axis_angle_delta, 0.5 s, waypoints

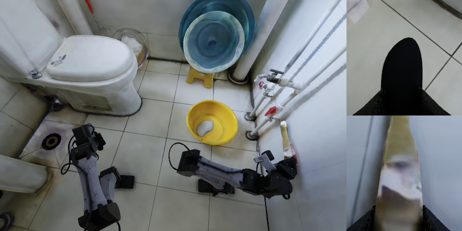R 76 -537 301, 65 -76 -4, 1 -4 100, 40. L 177 384 180, 50 30 -81, 55 -83 3, 30. Camera -123 -41 972, 52 2 -86, 4 -100 1

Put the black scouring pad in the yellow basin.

right position: 0.5 3.5 -1.3; rotation: 0.97 0.20 0.12 13.6; gripper: 2.4
left position: 2.5 -5.8 0.3; rotation: 0.17 -0.06 -0.98 8.5; gripper: 1.9
